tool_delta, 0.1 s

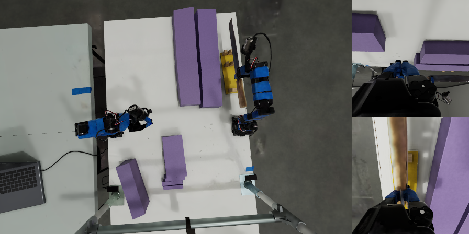R 283 619 235, -2 99 11, -99 0 -11, 2. L -116 554 30, 67 74 9, -14 1 99, 0. Camera 717, 0 100 7, 100 0 0

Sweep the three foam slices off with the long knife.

R496501491500500500498
